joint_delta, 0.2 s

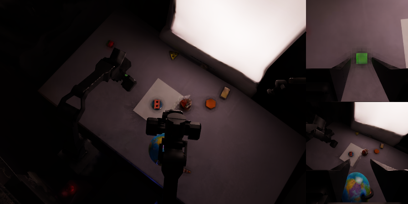R joints 34 92 105 -60 0 0, 343 -13 307, 55 38 -74, 57 -82 0, 50. L joints 14 110 74 -35 5 15, 411 336 34, 33 -1 -94, -3 -100 0, 52. Camera 118 -104 1297, 22 18 -96, 65 -76 0

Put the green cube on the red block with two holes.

R500500500500500500499 L496506497509495485501
